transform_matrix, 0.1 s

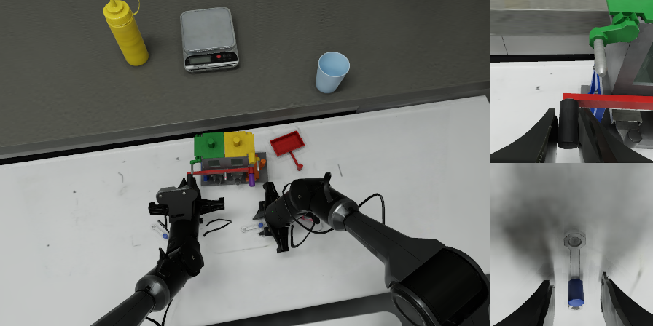R 311 -61 20, -3 39 -92, -100 -3 2, 32. L 413 94 96, 87 -6 -49, -7 -100 0, 13. Camera 161 1 794, 38 -5 -92, -14 -99 0
right matrix: 0.025 -0.999 -0.028 0.311 -0.921 -0.034 0.387 -0.061 -0.388 0.016 -0.922 0.020; gripper: 0.032
left matrix: 0.485 -0.072 0.872 0.413 -0.033 -0.997 -0.064 0.094 0.874 0.002 -0.486 0.096; gripper: 0.013

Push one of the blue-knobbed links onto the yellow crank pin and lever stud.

right matrix: 0.047 -0.999 -0.020 0.312 -0.921 -0.051 0.386 -0.059 -0.386 0.000 -0.922 0.016; gripper: 0.031
left matrix: 0.484 -0.070 0.872 0.414 -0.031 -0.998 -0.063 0.094 0.874 0.004 -0.485 0.096; gripper: 0.000
